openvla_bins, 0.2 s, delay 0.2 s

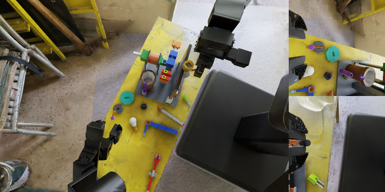R 224 -111 841, 6 22 97, -32 93 -19, 13. L -135 111 794, 14 -43 89, 97 23 -5, 37. Camera 913, 0 -20 -98

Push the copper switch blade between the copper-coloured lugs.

126 128 130 128 128 128 0 128 128 128 128 128 128 108
